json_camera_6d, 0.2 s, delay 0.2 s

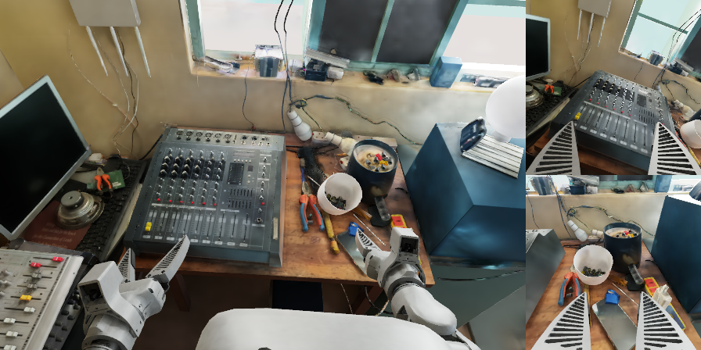R 288 156 834, 9 -26 96, 99 12 -6, 78. L -223 155 695, 4 -44 90, 95 -25 -17, 119. Camera 888, 3 -66 -75
{"right": {"position": [0.288, 0.156, 0.834], "rotation": [0.102, -0.957, -0.271, 0.991, 0.123, -0.062], "gripper": 0.078}, "left": {"position": [-0.223, 0.155, 0.695], "rotation": [-0.297, -0.865, -0.405, 0.954, -0.249, -0.167], "gripper": 0.119}}

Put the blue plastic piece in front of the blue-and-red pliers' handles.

{"right": {"position": [0.288, 0.150, 0.898], "rotation": [0.137, -0.973, -0.186, 0.983, 0.156, -0.095], "gripper": 0.071}, "left": {"position": [-0.223, 0.155, 0.695], "rotation": [-0.297, -0.865, -0.405, 0.954, -0.249, -0.167], "gripper": 0.119}}
